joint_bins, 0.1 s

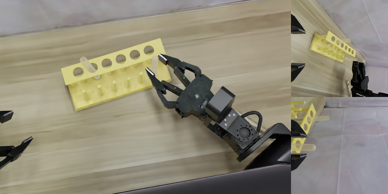R joints 6 -18 37 -66 -11 -37 8, 395 -36 127, 77 64 -5, 64 -77 3, 31. L joints 34 26 13 -110 -2 7 -62, 304 249 152, 41 -71 -57, -87 -50 0, 57. Camera 161 23 941, 21 -3 -98, -15 -99 0

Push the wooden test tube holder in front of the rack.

133 123 128 119 127 131 127 104 128 128 128 128 128 128 128 138
